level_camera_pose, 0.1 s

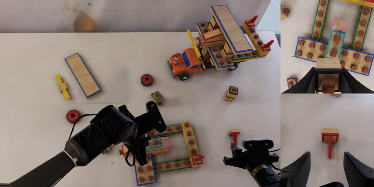R 337 792 230, -5 66 75, 100 0 6, 45. L -4 664 219, 23 95 20, 36 10 -93, 31. Camera 845, 0 88 48, 100 0 0
R584698307495566575600500506045 L499666305523595520536510407031

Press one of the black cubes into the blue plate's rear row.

R585698309496565576600501505047 L506679295510599505521503402000
